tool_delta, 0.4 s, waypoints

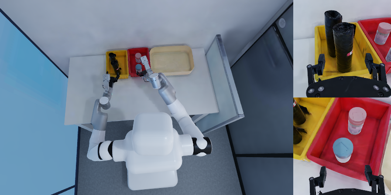R -28 1106 614, -34 66 67, 89 0 45, 70. L -252 1083 575, 9 19 98, 100 0 -9, 70. Camera 1236, 0 94 34, 100 0 0

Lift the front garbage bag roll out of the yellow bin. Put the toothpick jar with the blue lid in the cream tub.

R502496579500499501500 L471499572499492500500
